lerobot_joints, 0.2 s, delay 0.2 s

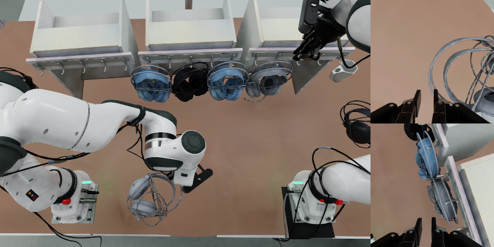R joints 14 -35 7 -127 12 100 -54, 359 -333 469, 10 18 -98, 96 -28 5, 18. L joints -40 13 -44 -133 6 133 56, 43 49 111, -11 14 -98, -58 79 18, 23. Camera -92 16 1048, 36 1 -93, 0 -100 -1
{"right_j1.pos": 14.1, "right_j2.pos": -35.3, "right_j3.pos": 6.8, "right_j4.pos": -126.7, "right_j5.pos": 11.6, "right_j6.pos": 100.1, "right_j7.pos": -54.5, "right_grip.pos": 21, "left_j1.pos": -39.6, "left_j2.pos": 12.9, "left_j3.pos": -43.7, "left_j4.pos": -132.5, "left_j5.pos": 6.0, "left_j6.pos": 133.2, "left_j7.pos": 56.0, "left_grip.pos": 26}

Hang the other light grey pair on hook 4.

{"right_j1.pos": 14.1, "right_j2.pos": -35.4, "right_j3.pos": 6.8, "right_j4.pos": -126.7, "right_j5.pos": 11.6, "right_j6.pos": 100.1, "right_j7.pos": -54.5, "right_grip.pos": 20, "left_j1.pos": -41.7, "left_j2.pos": 17.2, "left_j3.pos": -41.9, "left_j4.pos": -133.3, "left_j5.pos": 10.3, "left_j6.pos": 137.1, "left_j7.pos": 52.7, "left_grip.pos": 26}
